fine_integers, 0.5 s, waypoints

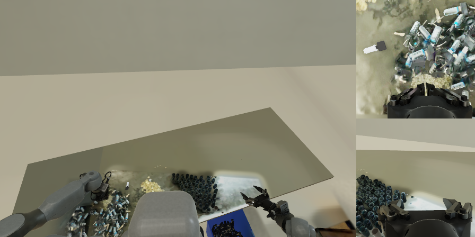R 290 -458 238, 75 31 -58, 37 -93 -1, 89. L 340 395 42, 0 -1 -100, -96 28 0, 7. Camera -46 -69 1236, 67 -2 -75, -4 -100 -1
28991,-45778,23849,-25938,-4931,-13313,8940,34043,39549,4156,18812,-25056,47,676

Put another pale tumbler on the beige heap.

28991,-45778,23849,-25938,-4931,-13313,8940,33745,39827,2367,18793,-25089,-20,220
